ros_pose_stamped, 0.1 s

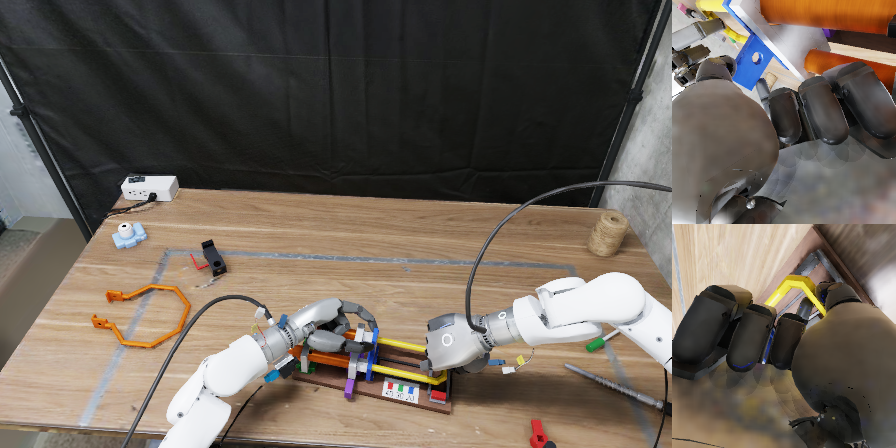R 417 -148 58, 48 -14 -86, -21 -98 4, 10, tips -66 -153 227, -65 -169 227, -31 -138 134, -12 -143 127, 7 -146 125. L 443 -6 105, -18 -85 -49, 98 -17 -7, 28, tips -52 153 219, -53 191 221, -18 147 127, 0 152 117, 17 159 112. Camera -65 50 836, 75 2 -66, 4 -100 1
right_pose: {position: {x: 0.4173, y: -0.1477, z: 0.0575}, orientation: {x: 0.961, y: -0.096, z: 0.257, w: 0.048}}
right_gripper: {position: 0.0096}
right_thumb: {thumb_x: -0.0664, thumb_y: -0.1532, thumb_z: 0.2266}
right_index: {index_x: -0.0655, index_y: -0.1691, index_z: 0.2269}
right_middle: {middle_x: -0.0307, middle_y: -0.1377, middle_z: 0.1345}
right_ring: {ring_x: -0.0122, ring_y: -0.1425, ring_z: 0.1270}
right_little: {little_x: 0.0069, little_y: -0.1456, little_z: 0.1249}
left_pose: {position: {x: 0.4431, y: -0.0058, z: 0.1046}, orientation: {x: 0.649, y: 0.568, z: -0.406, w: 0.303}}
left_gripper: {position: 0.0276}
left_thumb: {thumb_x: -0.0515, thumb_y: 0.1525, thumb_z: 0.2194}
left_index: {index_x: -0.0526, index_y: 0.1913, index_z: 0.2206}
left_middle: {middle_x: -0.0179, middle_y: 0.1468, middle_z: 0.1266}
left_ring: {ring_x: -0.0002, ring_y: 0.1524, ring_z: 0.1171}
left_little: {little_x: 0.0172, little_y: 0.1590, little_z: 0.1119}

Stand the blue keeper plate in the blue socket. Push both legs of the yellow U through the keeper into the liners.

right_pose: {position: {x: 0.4193, y: -0.1398, z: 0.0575}, orientation: {x: 0.961, y: -0.097, z: 0.256, w: 0.046}}
right_gripper: {position: 0.0000}
right_thumb: {thumb_x: -0.0666, thumb_y: -0.1529, thumb_z: 0.2267}
right_index: {index_x: -0.0655, index_y: -0.1694, index_z: 0.2270}
left_pose: {position: {x: 0.4431, y: -0.0057, z: 0.1046}, orientation: {x: 0.649, y: 0.568, z: -0.406, w: 0.303}}
left_gripper: {position: 0.0115}
left_thumb: {thumb_x: -0.0518, thumb_y: 0.1521, thumb_z: 0.2196}
left_ring: {ring_x: -0.0003, ring_y: 0.1525, ring_z: 0.1170}
